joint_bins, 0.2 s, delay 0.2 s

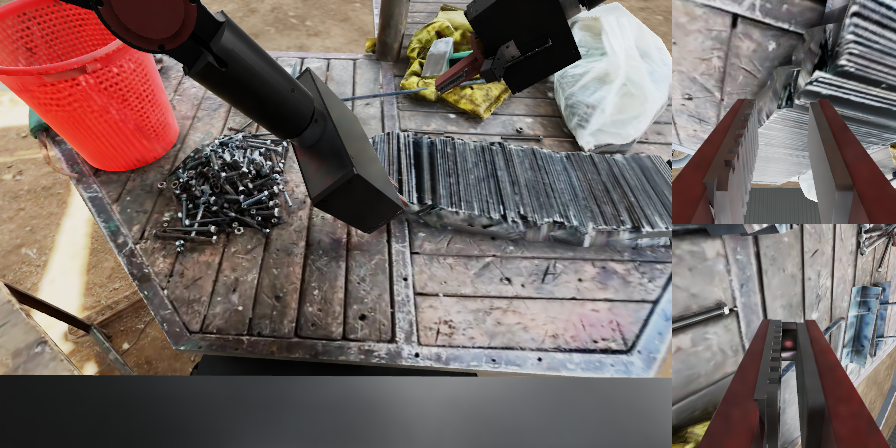R joints 33 79 -50 -55 3 -60 18, 572 -173 119, 10 69 -72, 10 71 70, 5. L joints -58 91 33 -100 21 -26 12, 355 -70 109, 18 -58 -79, 95 30 0, 19. Torso joints 132. Base. Head 0 57. Camera 109 0 417, 55 0 -84, 0 -100 1

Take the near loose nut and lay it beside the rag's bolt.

105 129 132 133 115 147 128 6 128 128 128 128 128 128 128 70 128 128 128 128 128 128
